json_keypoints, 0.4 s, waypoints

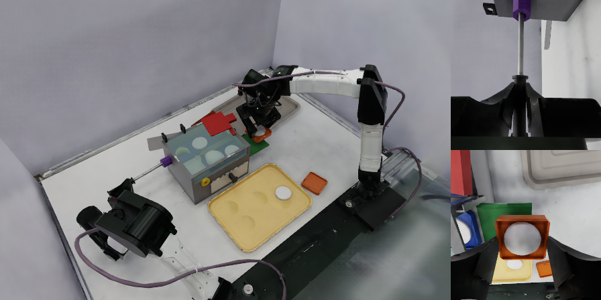R 368 -129 148, 39 -3 -92, -4 -100 1, 72. L 458 335 108, 52 -86 -3, -8 -1 -100, 18. Camera -154 415 903, 52 -39 -76, -61 -80 0
{"right": {"points": [320.5, -125.4, 258.5, 369.3, -83.0, 147.6, 365.8, -174.5, 148.9]}, "left": {"points": [395.8, 438.2, 111.6, 456.3, 335.3, 88.9, 459.1, 335.7, 126.7]}}

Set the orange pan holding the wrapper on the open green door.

{"right": {"points": [320.6, -123.8, 253.4, 368.0, -88.1, 142.5, 365.8, -163.3, 142.9]}, "left": {"points": [395.9, 438.3, 111.5, 456.9, 335.4, 97.7, 458.5, 335.6, 117.8]}}
